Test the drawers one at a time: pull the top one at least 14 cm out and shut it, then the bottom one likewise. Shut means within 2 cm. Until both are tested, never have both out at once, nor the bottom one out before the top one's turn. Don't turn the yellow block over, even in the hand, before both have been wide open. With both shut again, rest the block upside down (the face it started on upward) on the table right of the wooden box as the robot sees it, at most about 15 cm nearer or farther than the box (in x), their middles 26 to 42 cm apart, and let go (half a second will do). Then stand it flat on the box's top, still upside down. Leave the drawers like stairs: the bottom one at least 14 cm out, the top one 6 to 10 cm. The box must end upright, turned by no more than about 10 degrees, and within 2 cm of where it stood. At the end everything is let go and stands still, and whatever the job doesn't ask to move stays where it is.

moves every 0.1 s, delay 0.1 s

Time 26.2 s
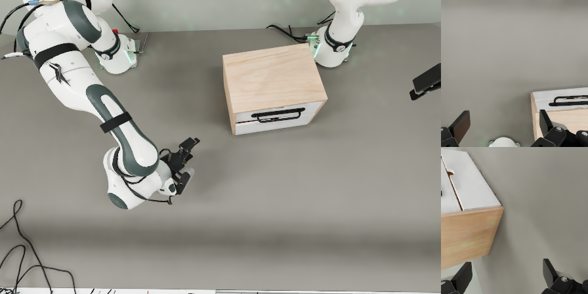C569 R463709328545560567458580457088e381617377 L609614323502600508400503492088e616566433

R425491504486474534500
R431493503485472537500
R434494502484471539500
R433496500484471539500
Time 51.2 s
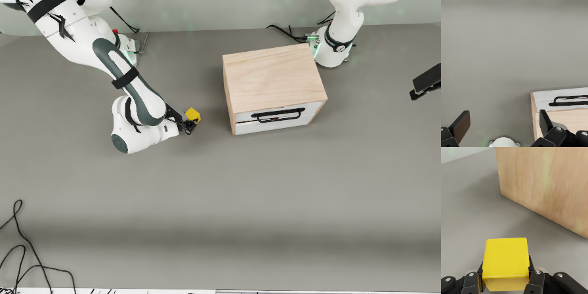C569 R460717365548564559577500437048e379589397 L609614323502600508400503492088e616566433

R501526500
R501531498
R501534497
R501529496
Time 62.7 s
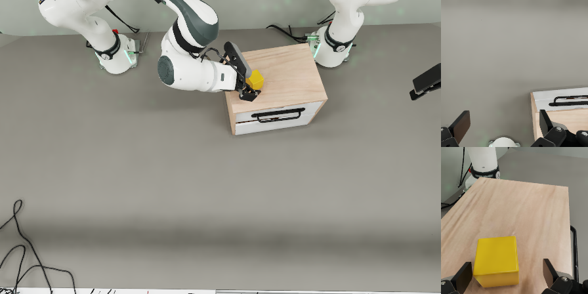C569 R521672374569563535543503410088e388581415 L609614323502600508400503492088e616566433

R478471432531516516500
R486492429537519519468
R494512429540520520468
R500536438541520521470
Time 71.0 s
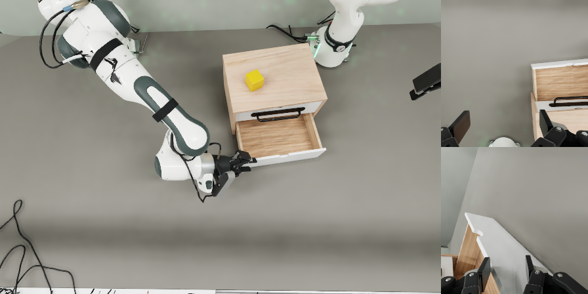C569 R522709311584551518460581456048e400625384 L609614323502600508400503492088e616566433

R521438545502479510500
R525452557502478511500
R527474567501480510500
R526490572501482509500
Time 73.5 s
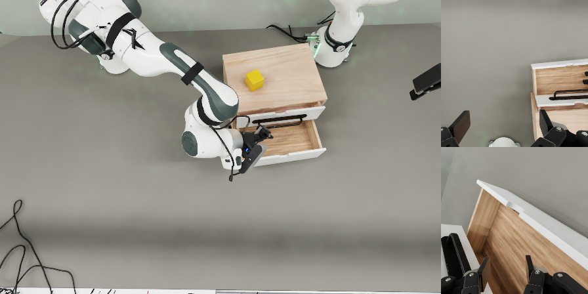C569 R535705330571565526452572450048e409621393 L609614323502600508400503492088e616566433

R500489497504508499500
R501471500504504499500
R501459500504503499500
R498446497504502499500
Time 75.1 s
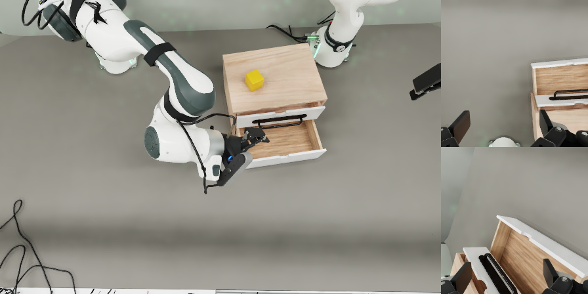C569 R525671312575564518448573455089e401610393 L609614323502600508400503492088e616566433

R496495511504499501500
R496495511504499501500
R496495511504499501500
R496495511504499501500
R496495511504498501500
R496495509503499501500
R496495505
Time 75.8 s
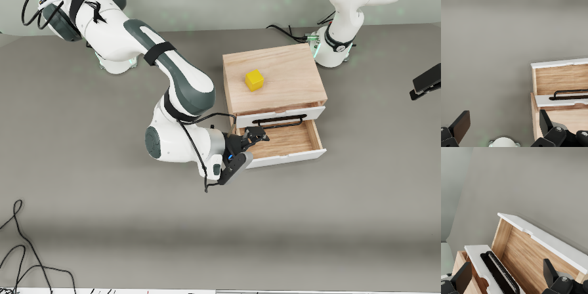C569 R525671314574564520448573456089e401610393 L609614323502600508400503492088e616566433

R496496503
R495497503
R495498503
R496498503
R495498503
R496498503
R496498503
R495498503
R496498503
R496498503
R494500509501495499468
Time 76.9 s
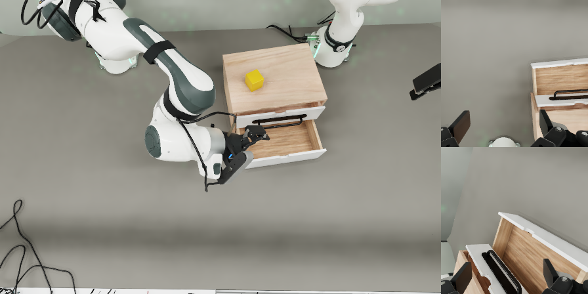C569 R525671314574564520448574457089e401609393 L609614323502600508400503492088e616566433

R493502515501492498468
R489508531500483494470
R486514543499475490486
R482519555500469488500
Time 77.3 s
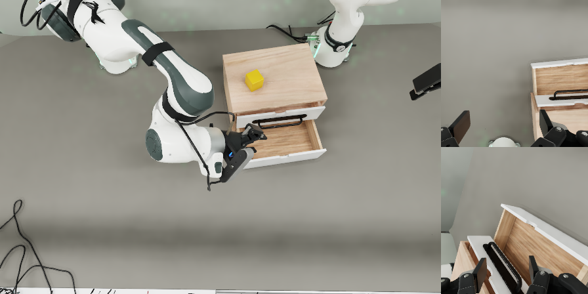C569 R524672319573563528454575453057e400609392 L609614323502600508400503492088e616566433

R481520560501466486500
R484519556502469487500
R488520550502473488500
R493520536501481492500
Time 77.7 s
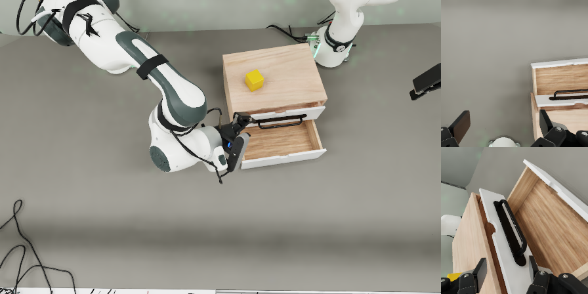C569 R517678337565555552478579443057e397610389 L609614323502600508400503492088e616566433

R496519525500487494500
R498519513500492496500
R499520506500495496500
R499522501500497497500
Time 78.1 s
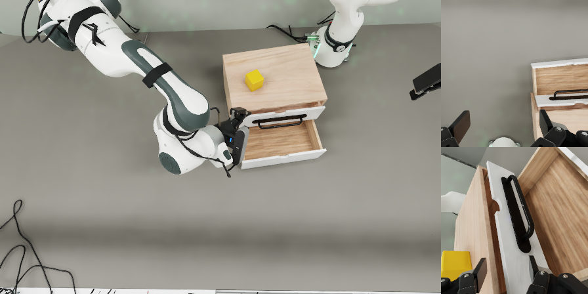C569 R516684345559552561489581442057e397613388 L609614323502600508400503492088e616566433

R500523499499498497500
R500520498499499497500
R500517497499499497500
R500515495499500497500
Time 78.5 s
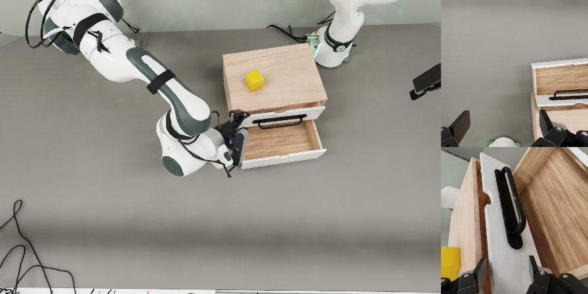C569 R515690346558552563490581442057e398615387 L609614323502600508400503492088e616566433

R500515494498500497500
R500516490498500497500
R500519486498501497500
R500520474497505497500
R501521462497509498500
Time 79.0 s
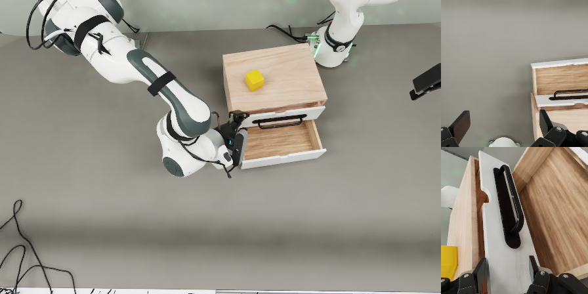C569 R515691346559551563490581443057e398616387 L609614323502600508400503492088e616566433

R501521455496514498500
R502521453496516498500
R501520462497514499500
R499520473498510500500
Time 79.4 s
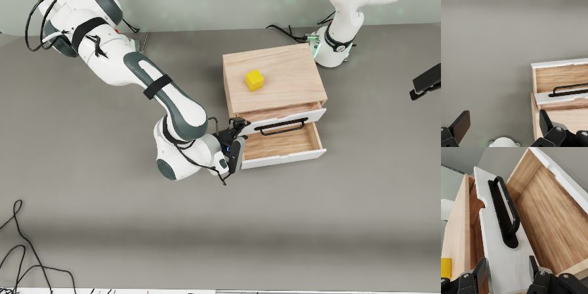C569 R516691337565552555486580441057e397616386 L609614323502600508400503492088e616566433

R499517483499507500500
R499514488500505500500
R499512489500504500500
R500510490499504500500
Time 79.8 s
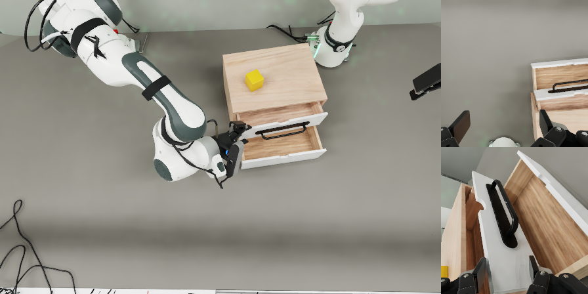C569 R516691335567553552484579441057e397616386 L609614323502600508400503492088e616566433

R500510490499504499500
R500510490499504499500
R500510490499504499500
R500510490499504499500
R500510490499504499500
R499510492499503499500
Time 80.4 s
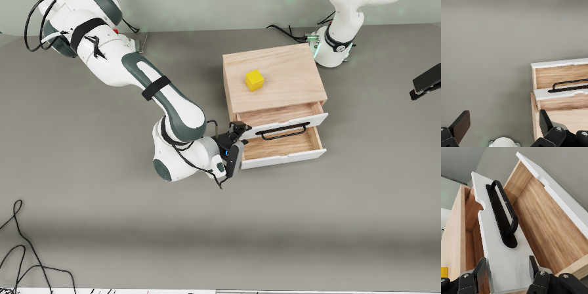C569 R516691334568553551483579441057e397616386 L609614323502600508400503492088e616566433

R499510495
R498510497
R498510498
R498510498
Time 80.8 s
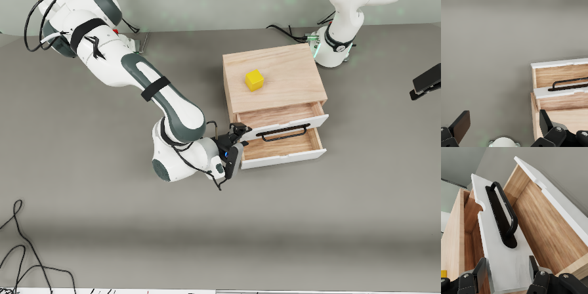C569 R517691332569552550482579442057e396616386 L609614323502600508400503492088e616566433

R498510498
R498510498
R498510498
R498510498
R498510498
R498510498
R498504498
R498499498
R495483498
R492468497500501500500
R479451493500503500532
R467438492500503500532
R453435491501504500530
R444436493502504500518
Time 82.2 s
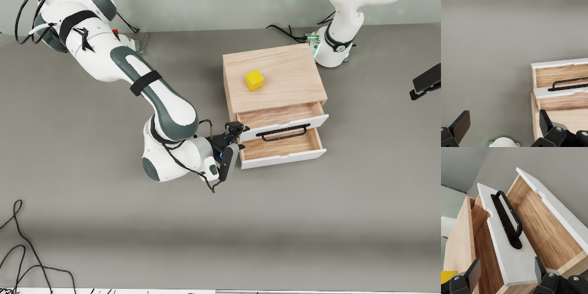C569 R513681327571553546480578441077e393611387 L609614323502600508400503492088e616566433

R451449498502503500506
R462461503503502500500
R480475509503501499500
R493484512503500499500
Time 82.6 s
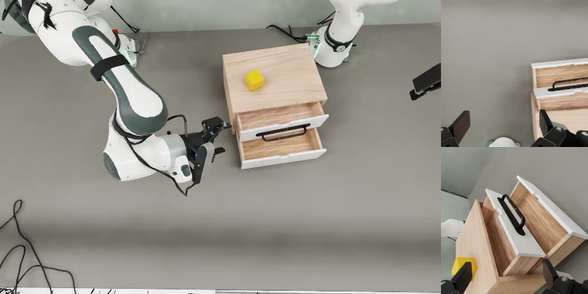C569 R498668322572555543476577441088e385600389 L609614323502600508400503492088e616566433

R500489513503499498500
R502490511503499498500
R502489509502499498500
R503487508502499498500
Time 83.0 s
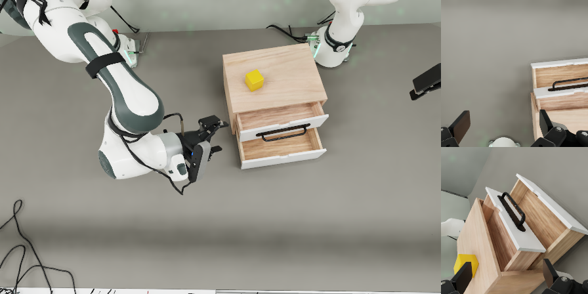C569 R497668323572555543475578442088e384598390 L609614323502600508400503492088e616566433

R503487508502499497500
R503487508502499497500
R503487508502499498500
R503487508502499498500
R503487508502499498500
R503487508502499498500
R503487508502499498500
R503487508502499498500
R502488507
R501490505
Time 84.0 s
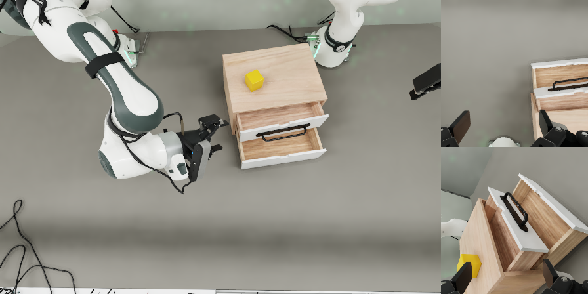C569 R497667324572553544477579443088e384598391 L609614323502600508400503492088e616566433

R500494503
R500499502
R499501501
R499503501
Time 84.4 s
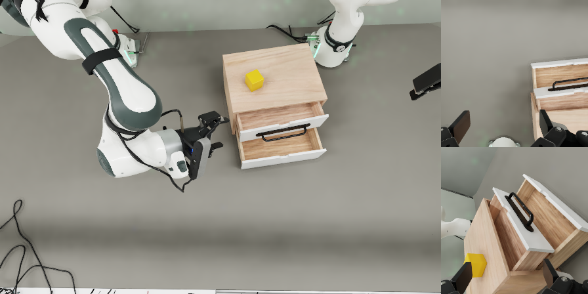C569 R497664325572553545478579443088e384597391 L609614323502600508400503492088e616566433

R499502500
R499502500
hold
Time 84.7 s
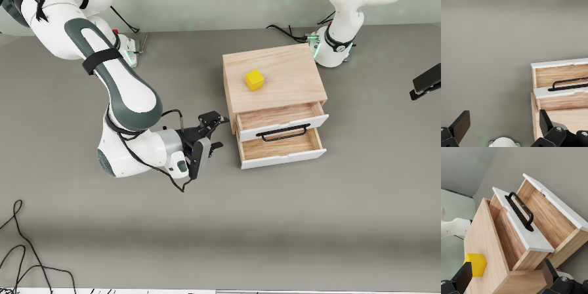C569 R497664325572553545478579443088e384597391 L609614323502600508400503492088e616566433

done
